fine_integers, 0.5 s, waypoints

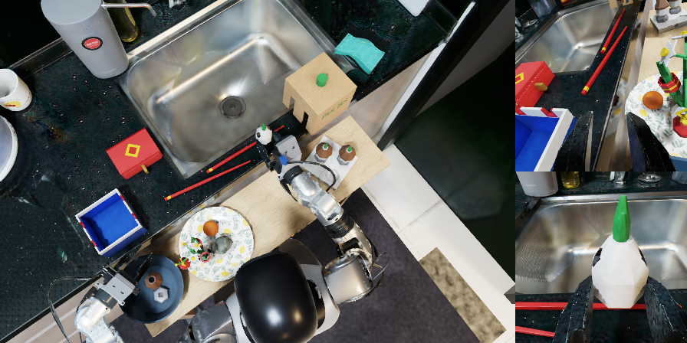R 380 -106 76, 96 24 -13, 25 -97 0, 38. L 202 246 90, 60 -77 -24, -79 -51 -33, 27. Camera 4 45 1070, 29 -10 -95, -33 -95 0
38008,-10602,7585,-22242,-2778,-19602,3789,20177,24568,9047,18076,-13119,16825,2651

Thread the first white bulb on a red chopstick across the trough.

37997,-10593,7577,-22237,-2772,-19606,0,26715,19725,13396,14535,-14539,17680,2582
